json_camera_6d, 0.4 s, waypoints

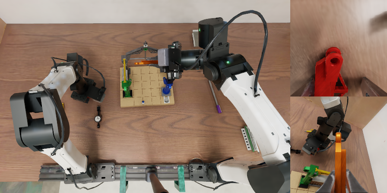R 16 -105 527, -94 -1 33, -4 -99 -16, 10. L -267 -4 816, -1 34 94, -28 90 -33, 51. Camera 784, 0 -33 -94
{"right": {"position": [0.016, -0.105, 0.527], "rotation": [-0.328, 0.169, -0.930, -0.045, -0.986, -0.163], "gripper": 0.010}, "left": {"position": [-0.267, -0.004, 0.816], "rotation": [0.960, 0.267, -0.086, -0.280, 0.900, -0.334], "gripper": 0.051}}

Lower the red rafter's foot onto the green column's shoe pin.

{"right": {"position": [0.016, -0.105, 0.527], "rotation": [-0.327, 0.169, -0.930, -0.045, -0.985, -0.164], "gripper": 0.000}, "left": {"position": [-0.265, -0.009, 0.816], "rotation": [0.960, 0.267, -0.088, -0.281, 0.906, -0.317], "gripper": 0.038}}
